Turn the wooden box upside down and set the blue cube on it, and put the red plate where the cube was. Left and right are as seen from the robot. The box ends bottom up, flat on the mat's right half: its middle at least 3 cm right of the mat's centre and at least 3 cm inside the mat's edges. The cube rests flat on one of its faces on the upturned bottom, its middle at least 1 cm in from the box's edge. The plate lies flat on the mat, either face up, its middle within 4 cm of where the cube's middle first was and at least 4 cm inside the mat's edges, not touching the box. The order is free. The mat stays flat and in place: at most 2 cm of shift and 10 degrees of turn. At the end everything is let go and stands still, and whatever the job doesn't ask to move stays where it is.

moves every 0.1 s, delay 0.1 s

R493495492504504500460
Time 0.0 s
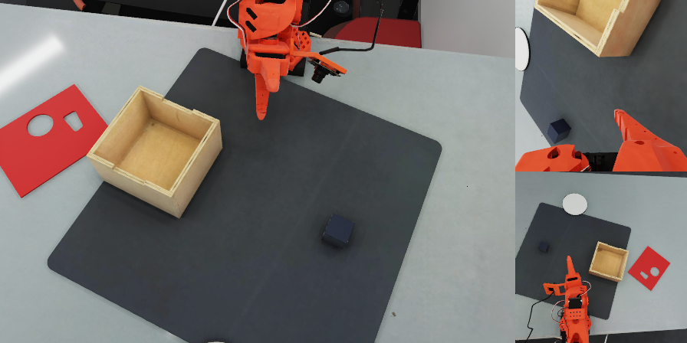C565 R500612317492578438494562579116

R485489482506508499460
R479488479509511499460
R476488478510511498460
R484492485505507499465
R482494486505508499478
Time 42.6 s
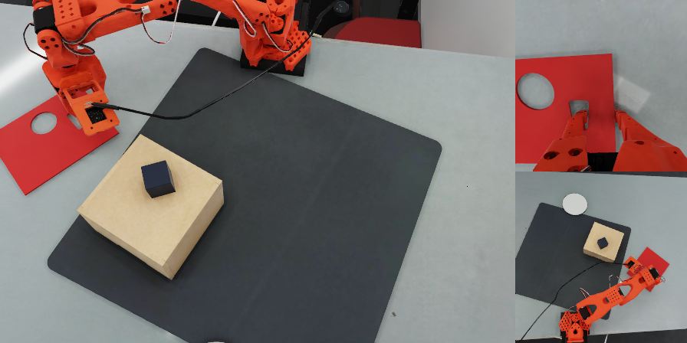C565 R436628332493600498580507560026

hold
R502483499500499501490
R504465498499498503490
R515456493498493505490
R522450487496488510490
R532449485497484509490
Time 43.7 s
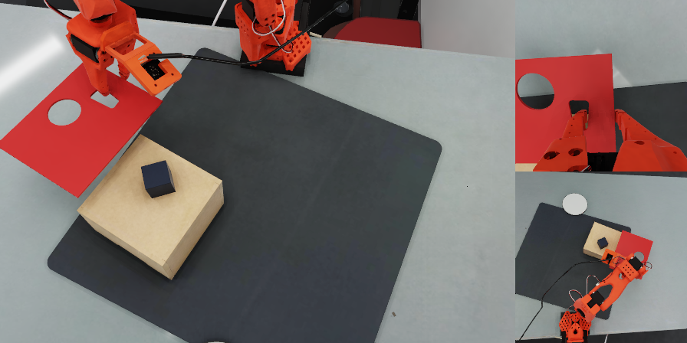C565 R457600322487599491551514585026

R520488481498481504490
R519491480498481504490
R520492480498480504490
R521492481497481503490
R522492483497481503490
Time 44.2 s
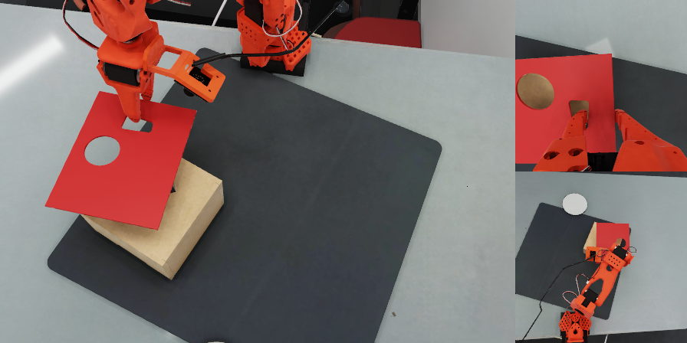C565 R467600312490599489519513597026

R522492484497481503490
R523492485497481503490
R524492486497481503490
R525492487497481503490
R525492489497481502490
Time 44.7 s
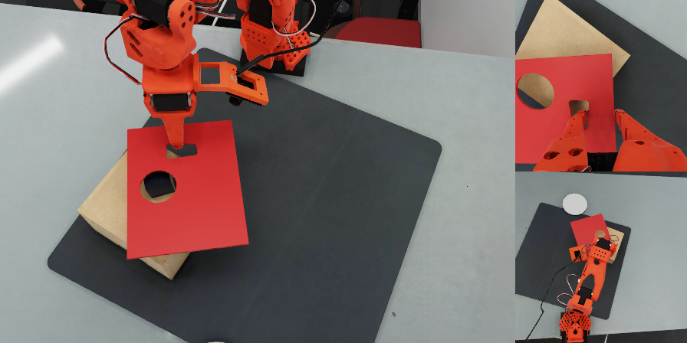C565 R479600304493599487485512598026

R526494490497481502490
R526496490497481502490
R526502489497481502490
R526508490499481501490
R525514489500482501490
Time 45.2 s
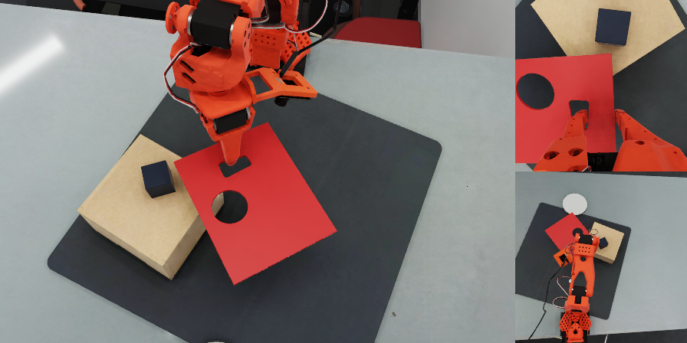C565 R492602300497599488453509588026

R525518489500483501490
R517510492499488501490
R516511493499489500490
R519516490499487500490
R518514492500488500490
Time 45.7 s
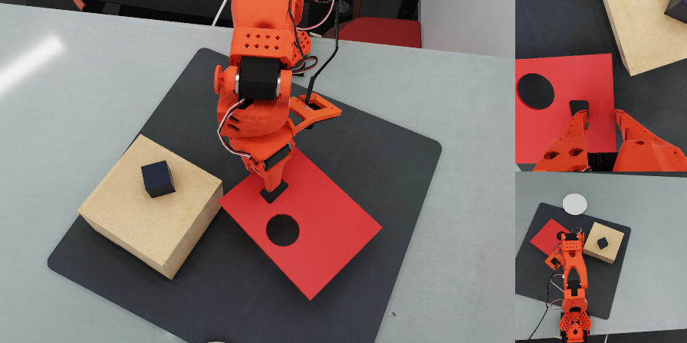C565 R502614296500600495433504574026

R515511493498490500490
R515510493497491500490
R514509493498492500490
R511507494498493500490
R507500494496496500490
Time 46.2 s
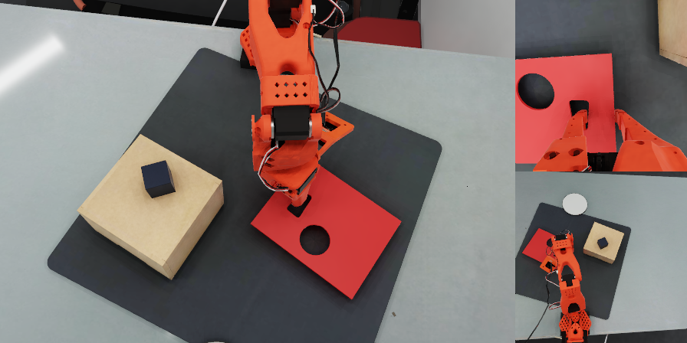C565 R508623296500600502423499564026

R504498493495498500490
R503500493495498500490
R503500493495498500490
R502501495496499500490
R502502496496499500490
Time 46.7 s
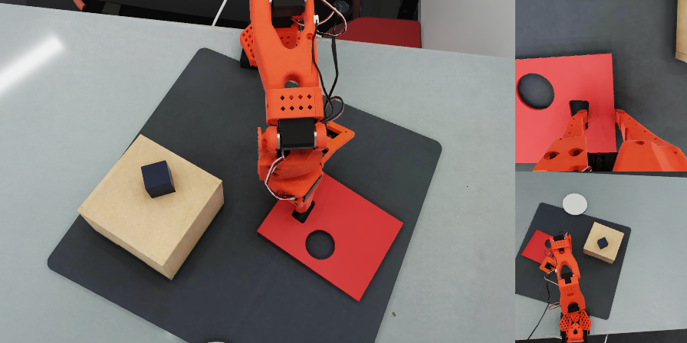C565 R509625294500600498422501562026

R502502496497499500490
R503502498
R502500499
R502499499
R502499500
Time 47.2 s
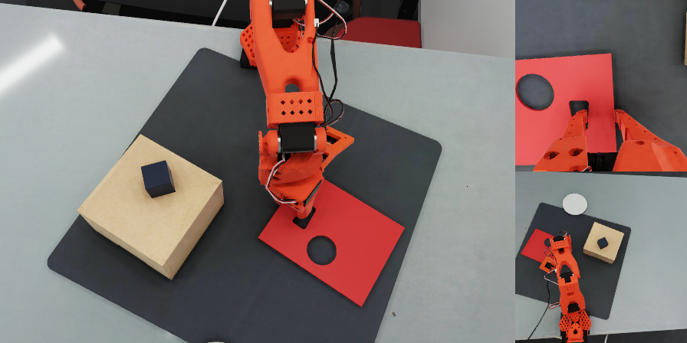C565 R509626293500600495421503562026

R502498500
R502498500
R502498500
R501499500
R501499500499499500514
R501499500500499500509
R501499499499500500507
R499497497
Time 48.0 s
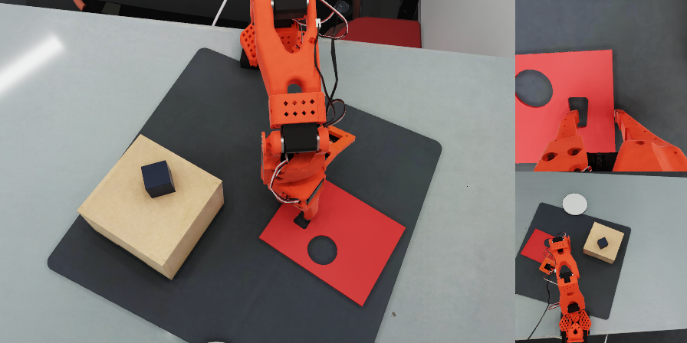C565 R510627294500600497421502561034

R499497497
R499498498
R498487500
R497476502
R498470511497500500500
R498470518494500499500
R498475525495500500500
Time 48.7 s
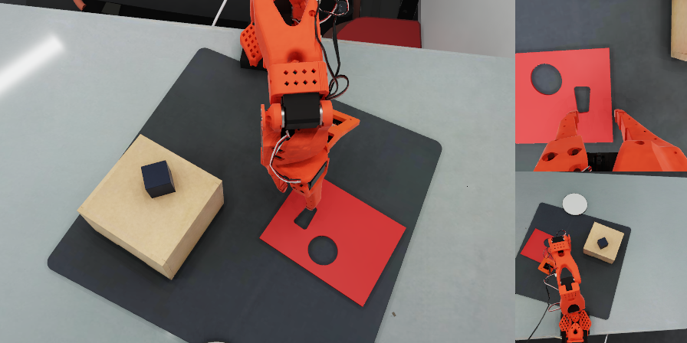C565 R510616297501599490421507560034

R498477526495500500500
R498487515
R499496504
R499500502
R499501502
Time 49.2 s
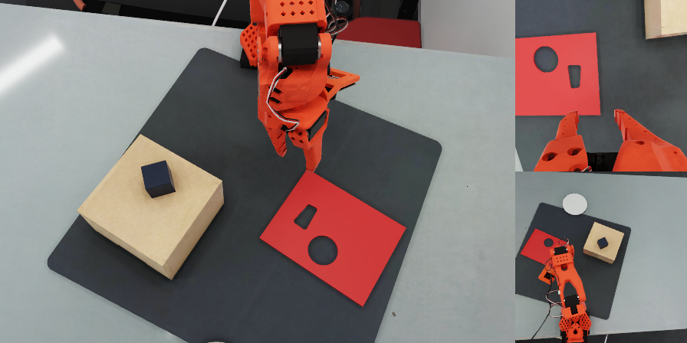C565 R510610303501599484421511560034

R499501502
R500500502
hold
hold
hold
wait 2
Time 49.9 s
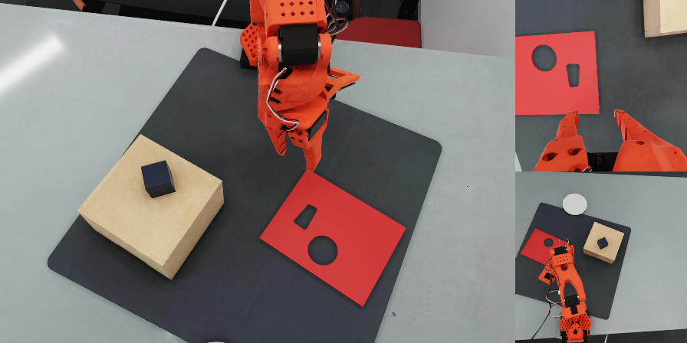C565 R509610303501599485421510560034

hold
hold
hold
hold
hold
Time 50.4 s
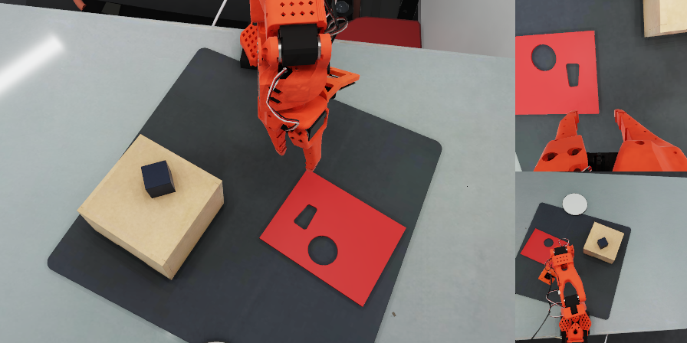C565 R509610303501599485421510560034

hold
hold
hold
hold
hold
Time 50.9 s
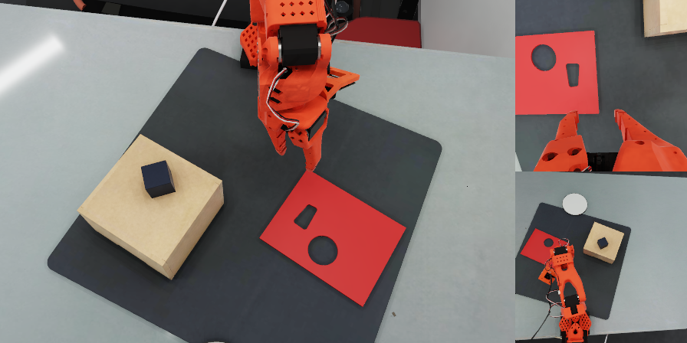C565 R509610303501599485421510560034

done
